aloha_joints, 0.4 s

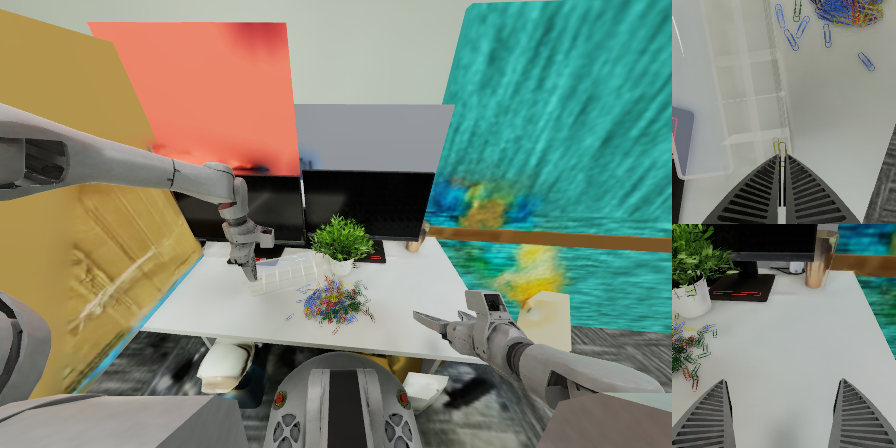R joints -119 0 16 -174 8 -77 9, 198 -264 106, 74 3 -67, 2 -100 -2, 119. L joints -47 53 137 -101 -36 42 -54, 357 323 80, 0 3 -100, -99 -15 -1, 4. Base. Camera -122 29 603, 85 -1 -52, 0 -100 0
[-0.814, 0.928, 2.393, -1.771, -0.636, 0.738, -0.936, 0.03, -2.077, 0.002, 0.278, -3.045, 0.140, -1.350, 0.165, 0.99, 0.000, 0.000, 0.000]

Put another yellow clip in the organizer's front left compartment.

[-0.786, 0.951, 2.360, -1.732, -0.648, 0.759, -0.938, 0.02, -2.077, 0.002, 0.278, -3.045, 0.140, -1.350, 0.165, 0.99, 0.000, 0.000, 0.000]
